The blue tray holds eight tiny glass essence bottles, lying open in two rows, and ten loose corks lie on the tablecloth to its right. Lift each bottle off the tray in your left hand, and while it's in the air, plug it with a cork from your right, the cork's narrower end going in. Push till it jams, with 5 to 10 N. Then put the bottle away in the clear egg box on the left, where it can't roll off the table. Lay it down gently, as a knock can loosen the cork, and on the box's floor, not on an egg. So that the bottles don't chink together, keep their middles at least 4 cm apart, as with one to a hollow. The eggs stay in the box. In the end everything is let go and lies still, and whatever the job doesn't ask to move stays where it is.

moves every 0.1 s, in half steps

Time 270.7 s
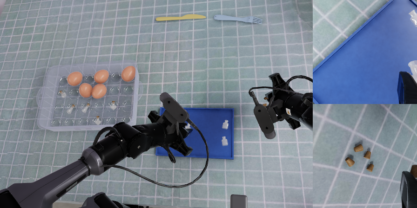C564 R535696334473578556465438570007 L481694314547582534564496423017

R481464511540464501500
R483462511540466501500
R483462511540466501500
R483460511540468501500
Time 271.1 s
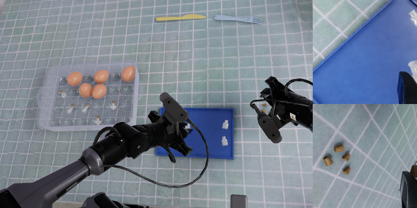C564 R532692334461566564453426548007 L481694314547582534564496423017

R483460511542466501500
R483458509542468503500
R481460509542468503500
R480464507540468503500
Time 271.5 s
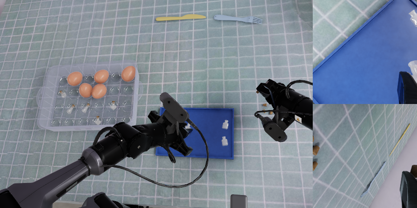C564 R529686336448551569447418520007 L481694314547582534564496423017

R482468505536470503500
R482470503534472504500
R488480503522482504500
R494488502512490503500
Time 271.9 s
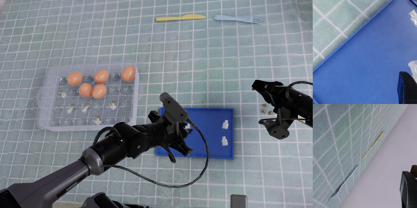C564 R526683336437539568447415499007 L481694314547582534564496423017

R500494502
R502496502
R504496502
R504496502
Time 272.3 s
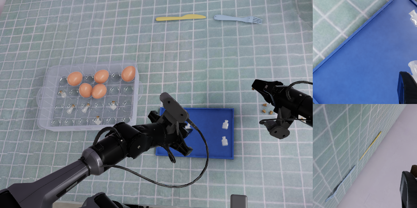C564 R526682336437538568447415498007 L481694314547582534564496423017

hold
hold
hold
hold
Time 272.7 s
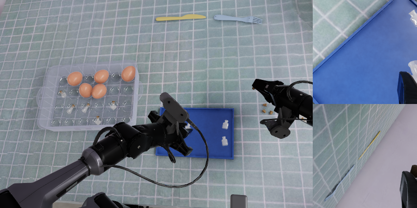C564 R526682337436537568447415497007 L481694314547582534564496423017

hold
R476502494498494502500 L502500502
R449506490498488502500 L502498504
R425506485498480502500 L505496508
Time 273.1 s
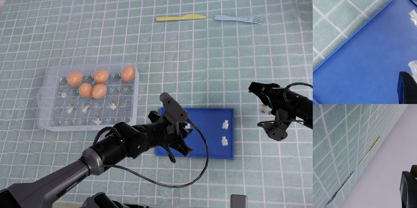C564 R522684335434538564448415497007 L481694314547582534564496423017

R413500486500478504500 L507496510
R415498490500478506500 L507494512
R413498488500478506500 L507492514
R411498488500478506500 L507492514
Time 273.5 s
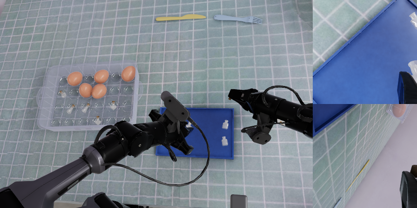C564 R509685332425538554450414491007 L482693315547582534564496423017

R411496486502480506500 L507492514
R419496488502482506500 L507492512
R431496491502486506500 L505494512
R441494494502488504500 L505494510
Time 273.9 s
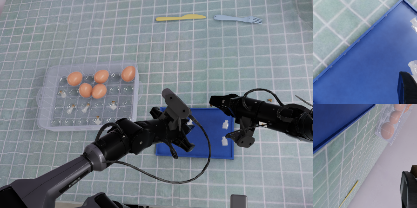C564 R497687329419537546453413487007 L483693316547581535564496423017

R452492497502490504500 L503496508
R462492499502494504500 L502496506
R468494498502494504500 L502498506
R470494498502494502500 L502498506
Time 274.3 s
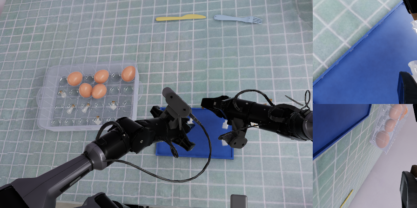C564 R492687328417536543454412485007 L483693316547581535564496423017

R472492500502496504500 L502498506
R472490500502496504500 L502496506
R472492498 L502496504
R472492500502496504500
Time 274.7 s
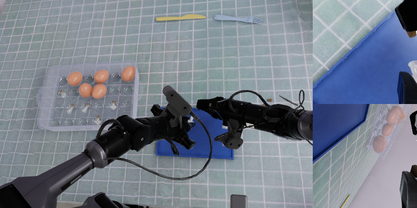C564 R489687327416535541455412484007 L484692317547581535564496423017

R478492502
R484490503
R488488503
R488488503
R488488503
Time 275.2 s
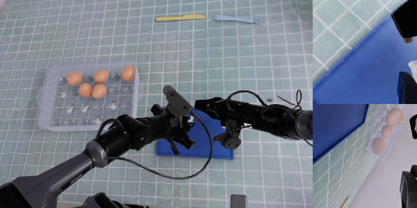C564 R488688328416535540455412483007 L484692317547582534564496423017

R488488503
R492492501
R496496500
hold
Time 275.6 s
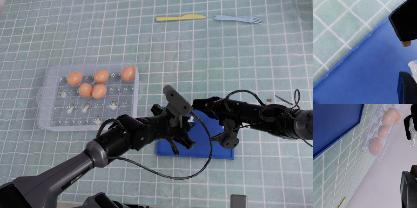C564 R487687328415534540456412483007 L484692317547582534564496423017

hold
hold
hold
L500496506500500500504
L503492514
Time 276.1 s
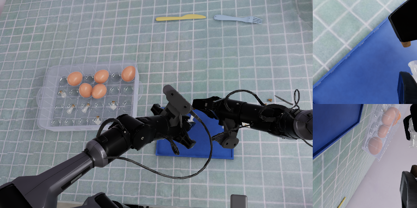C564 R487686328415534541456412483007 L484692318547582534564495424017

L503492516
L505492514
L502496506
hold
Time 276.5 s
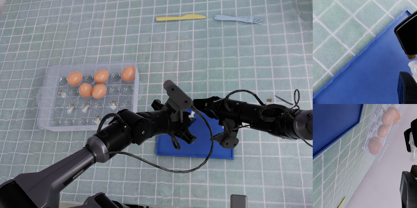C564 R487686328415534541456412483007 L484690320547581534565495424017

hold
hold
L500500502
L500498502
L500496504
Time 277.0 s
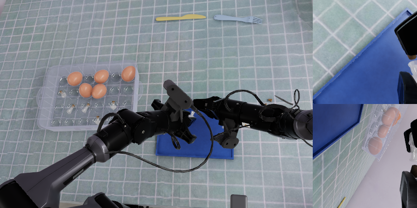C564 R487686328415534541456412483007 L484690320547582534564495424017

L502496504
L502498504
L502498504
L502498504
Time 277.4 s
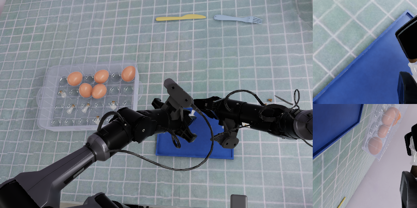C564 R487686328415534541456412483007 L485690321547582534564495424017

L502498504
L504498506
L505496508
L505496510
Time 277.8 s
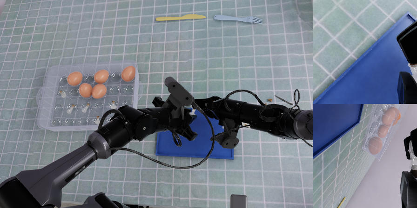C564 R487686328415534541456412483007 L485690321546582534564495424017

L505494510
L505496508
L504496506
L502496504
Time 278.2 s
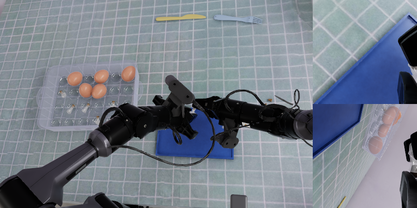C564 R487686328415534541456412483007 L485689322546582533564495424017

L502496504
L502496504
L502496504
L502496504
L502496504
L502498504
L502498504
L502496504
L502498504
L502498502
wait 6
R500500500500500500514
R500500500500500500513
R500500500500500500506
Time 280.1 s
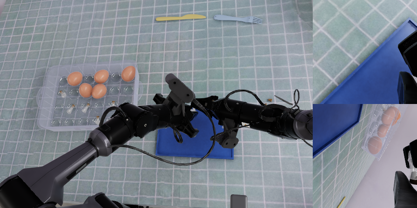C564 R487686328415534541457412483020 L486688323547581535565496424017

L498502496
L495506490
L495506490
R507496514 L495506492
R514490525 L495506492
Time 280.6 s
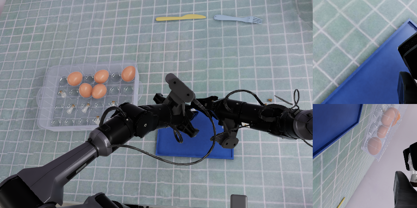C564 R487686328415534540457412482020 L486689323547581535564496424017

R512488527502500498500 L498504494
R510490527504502498500 L498504496
R508494524504504496500
R506494526506504496500
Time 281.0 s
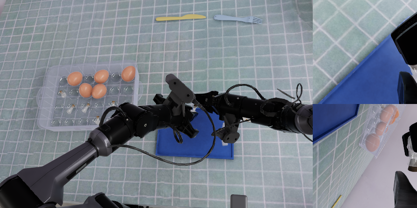C564 R487684331414533540456412480020 L486689323547581534564495424017

R508498522504504496495
R507500516502504498495
R507502512502504498494
R507502510502504498495
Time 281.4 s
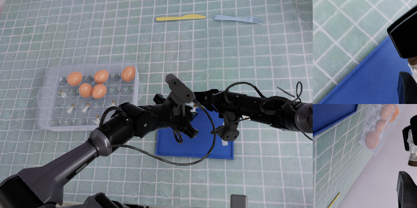C564 R487684332415533540456413478012 L486689323547581534564495424017

R507504510500504498495
R507504510500504498495
R507504510498504498495
R507502508
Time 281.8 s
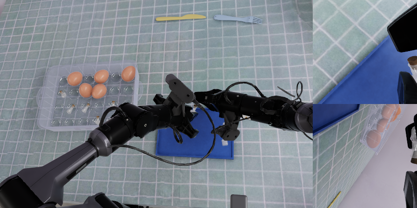C564 R487684332415534541455413479000 L486689323547582534564495424017

R504500506
hold
hold
R495502492
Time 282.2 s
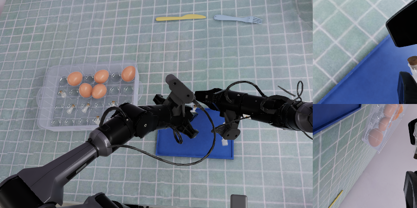C564 R488684333416534542455413479000 L486689323547582534564495423017

R491506485
R488510479
R488514473 L500498502
R490518471 L502496504
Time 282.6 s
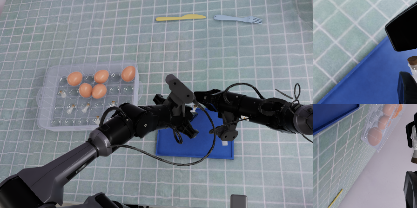C564 R487685332416534543455413480000 L486689323547582534564495423017

R492516474 L502496506
R492514474 L505496508
R492512474 L505494510
R490512475 L507492512
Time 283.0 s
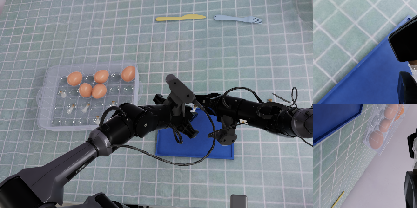C564 R486686330417534544454413480000 L486689323546582534564495423017

R492512476 L507494514
R492510478 L505494512
R492508478 L505492512
R492506478502494500500 L505492514
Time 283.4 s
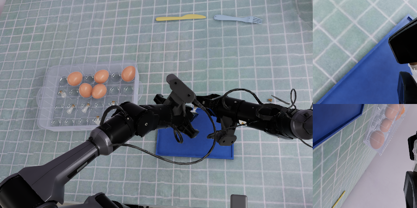C564 R486686330417534544454413481000 L486689323546582533564495423017

R492506478502494500500 L505492514
R492506478500494500500 L505492514
R493506480500494500500 L505490512
R493504482500494500500 L505490512
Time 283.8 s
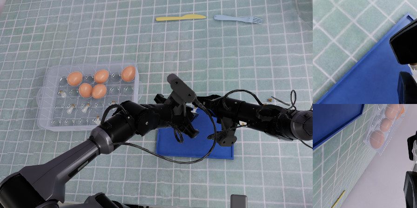C564 R486686330417534545454413481000 L486690322546583532563495423017

R493504484 L505490512
R493504486 L505490512
R493502486 L505490512
R493502488 L505490512
R493502488 L505490510
R493502488 L505490510
R493502490 L505490510
R493502490 L505490510
R493502490 L505490510
R493502490 L505490510
R493502490 L505490510
R493502490 L505490510
R493502490 L505490510
R493502490 L505490510
R498498500 L500494504
R501494510 L498496496
R523484512 L468500508502496504500
